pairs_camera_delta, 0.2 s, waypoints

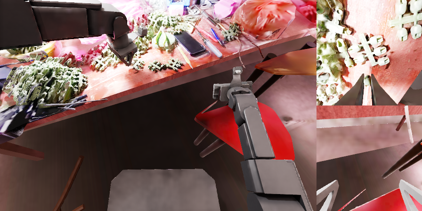R 313 -90 636, 12 -47 88, 98 -6 -17, 99. L -120 -169 552, 5 46 89, 63 67 -38, 11. Base. Camera 428, 0 -49 -87

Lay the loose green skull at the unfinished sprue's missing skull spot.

R: grip=-1 | L: position x=-3 y=+3 z=+8 rotation rx=-0.1 ry=-0.2 rz=-0.1 grip=-4 | base forward=+0 left=+0 turn_left=+0.0
